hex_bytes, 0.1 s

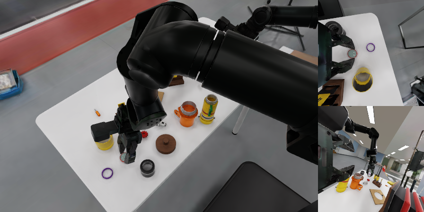R 222 560 676, -64 0 -77, -26 94 22, 57. L -133 778 390, -23 97 -12, -47 0 88, 40. Camera 789, 0 77 63, 100 0 0

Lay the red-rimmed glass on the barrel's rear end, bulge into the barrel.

7FF7FB86D8008008006638127FB770800800800FFF
